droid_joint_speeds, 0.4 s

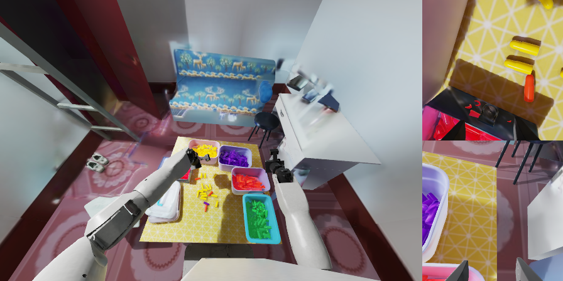R joints 6 -9 -1 97 0 -40 -1, 588 -310 264, 77 -12 -63, -1 -98 18, 35. L joints 29 29 -51 -69 -21 35 50, 617 158 155, 21 -14 -97, -95 -25 -17, 35. Torso joints -268. Base. Camera 159 61 1003, 63 0 -78, 0 -100 0

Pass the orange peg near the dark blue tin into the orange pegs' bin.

[0.00, 0.00, 0.00, 0.00, 0.00, 0.00, 0.00, 0.60, 0.37, -0.24, -0.62, 0.70, -0.35, -0.64, 0.43, 0.60, 0.000, 0.001, 0.000, -0.001]
